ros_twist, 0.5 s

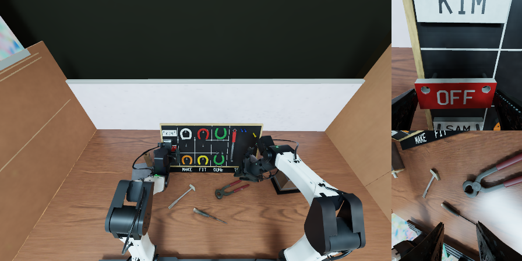R 320 -113 171, 6 59 -81, -10 -80 -59, 34. L 487 232 152, 94 0 -33, 0 -100 -1, 75. Camera -44 65 849, 69 3 -72, 2 -100 -2

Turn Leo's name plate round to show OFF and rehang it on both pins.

right_twist: {linear: {x: 0.000, y: 0.000, z: 0.000}, angular: {x: 0.00, y: 0.00, z: 0.00}}
right_gripper: {position: 0.034}
left_twist: {linear: {x: 0.005, y: -0.001, z: -0.002}, angular: {x: 0.00, y: 0.00, z: -0.01}}
left_gripper: {position: 0.035}
